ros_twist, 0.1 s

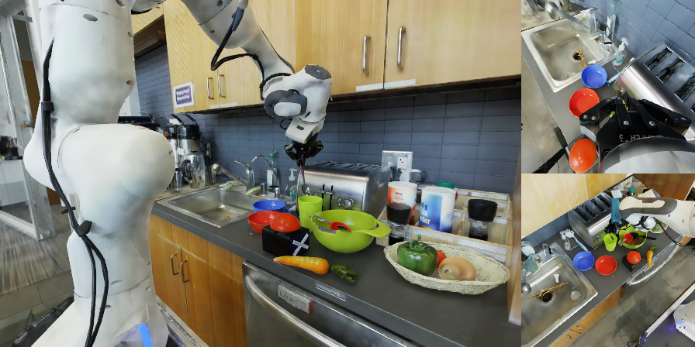R 634 52 244, 46 45 -77, 76 -64 7, 13. Camera -118 -438 382, 73 66 -19, 67 -74 -4

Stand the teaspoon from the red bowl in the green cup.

twist: {linear: {x: 0.029, y: -0.029, z: -0.014}, angular: {x: 0.13, y: -0.03, z: -0.14}}
gripper: {position: 0.000}
